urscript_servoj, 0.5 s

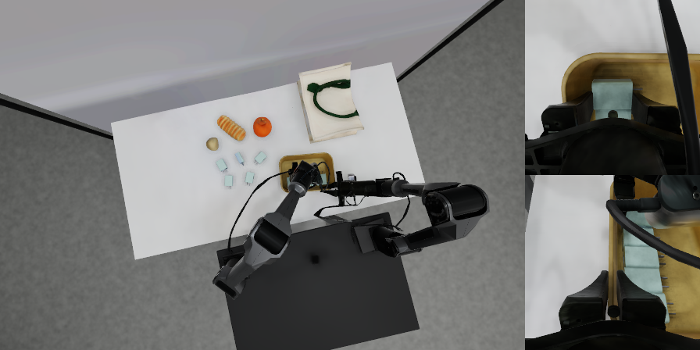R joints -5 121 -26 99 51 -3, 230 -127 63, 12 78 -61, 99 -11 5, 8. L joints -48 139 -99 -1 62 50, 286 -11 37, -10 7 -99, 99 -11 -11, 47. Camera 291 124 895, 6 -1 -100, -20 -98 -1
servoj([-0.0861, 2.1086, -0.4544, 1.7282, 0.8953, -0.0552]) # right
rq_move(235) # right
servoj([-0.8365, 2.4271, -1.7211, -0.0205, 1.0835, 0.8673]) # left
rq_move(133) # left

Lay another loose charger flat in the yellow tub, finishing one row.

servoj([-0.0860, 2.1086, -0.4542, 1.7275, 0.8952, -0.0560]) # right
rq_move(250) # right
servoj([-0.8358, 2.4404, -1.7266, -0.0204, 1.0729, 0.8684]) # left
rq_move(95) # left
